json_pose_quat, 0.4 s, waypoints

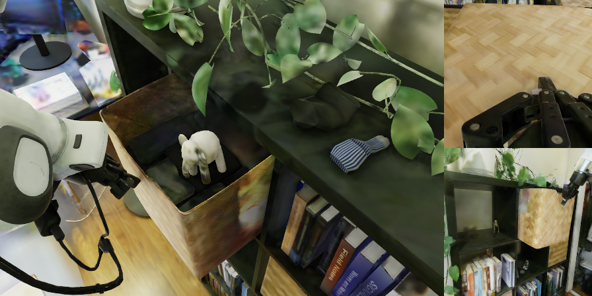R 416 104 374, 49 -2 -87, 4 100 0, 1. Camera 300 -300 906, 43 50 -75, 75 -66 0
{"arm": {"position": [0.416, 0.104, 0.374], "rotation": [0.256, 0.017, 0.967, -0.004], "gripper": 0.001}}

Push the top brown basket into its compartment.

{"arm": {"position": [0.454, 0.104, 0.370], "rotation": [0.256, 0.017, 0.966, -0.005], "gripper": 0.000}}
